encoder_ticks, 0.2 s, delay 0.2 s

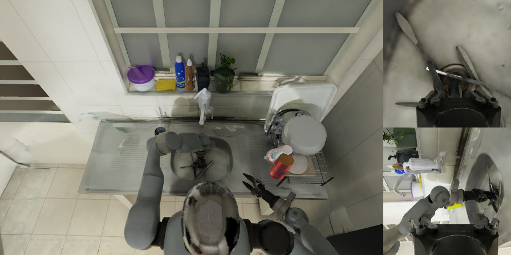R joints -143 35 62 128 125 -25 -22, 303 -205 193, 69 70 -17, -12 -12 -98, 85. L joints -21 -91 117 -60 -98 40 20, 508 15 -103, 0 0 -100, -94 -35 0, 24. Camera -101 30 1287, 54 3 -84, 3 -100 -2
426,2448,2753,3509,3471,1761,1796,85,1806,1008,3384,1367,930,2505,2271,24

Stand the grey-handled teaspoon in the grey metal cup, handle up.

426,2448,2753,3509,3471,1761,1796,86,1812,1006,3377,1373,935,2513,2272,0
